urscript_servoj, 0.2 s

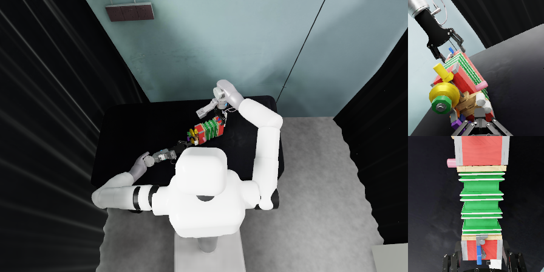R joints 107 11 -130 -54 40 4 70, 536 -89 159, 0 0 -100, 88 48 0, 60. L joints -24 53 60 -86 -13 -39 -12, 404 87 94, 47 -88 -9, -78 -36 -52, 0. Camera -193 4 1278, 48 0 -88, 0 -100 0
servoj([1.8628, 0.1930, -2.2661, -0.9468, 0.6948, 0.0751, 1.2213]) # right
rq_move(44) # right
servoj([-0.4250, 0.9191, 1.0451, -1.4965, -0.2235, -0.6757, -0.2090]) # left
rq_move(255) # left

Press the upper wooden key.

rq_move(186) # right
servoj([-0.4310, 0.9021, 1.0482, -1.5005, -0.2214, -0.6566, -0.2101]) # left
